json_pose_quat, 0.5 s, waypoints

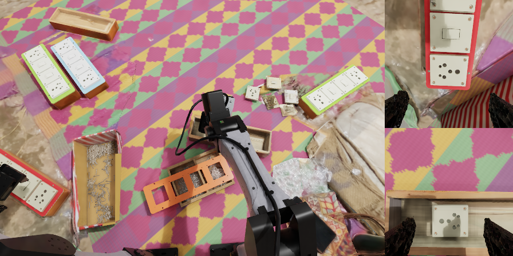R 415 -110 96, 44 -14 -89, -29 -96 0, 72. L 220 490 162, 8 11 -99, 86 -52 1, 84. Camera 145 -1 764, 36 -3 -93, -7 -100 0
{"right": {"position": [0.415, -0.110, 0.096], "rotation": [0.036, 0.961, -0.143, 0.235], "gripper": 0.072}, "left": {"position": [0.220, 0.490, 0.162], "rotation": [0.029, -0.869, -0.490, -0.061], "gripper": 0.084}}

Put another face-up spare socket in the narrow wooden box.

{"right": {"position": [0.557, -0.266, 0.111], "rotation": [0.035, 0.960, -0.135, 0.243], "gripper": 0.073}, "left": {"rotation": [0.028, -0.870, -0.489, -0.062]}}
